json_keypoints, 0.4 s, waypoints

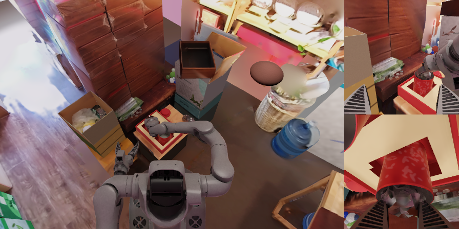R 628 140 128, 68 15 -72, -25 97 -3, 52. L 345 255 276, 94 -1 -34, -1 -100 1, 119. Camera -191 -8 1383, 57 -2 -82, -1 -100 1
{"right": {"points": [546.4, 121.1, 214.0, 637.1, 104.6, 129.1, 619.0, 174.8, 127.1]}, "left": {"points": [232.3, 256.3, 317.4, 344.6, 185.3, 277.4, 345.6, 324.4, 275.4]}}

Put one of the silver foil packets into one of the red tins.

{"right": {"points": [545.1, 121.9, 210.4, 637.1, 98.6, 125.0, 615.3, 183.3, 123.2]}}
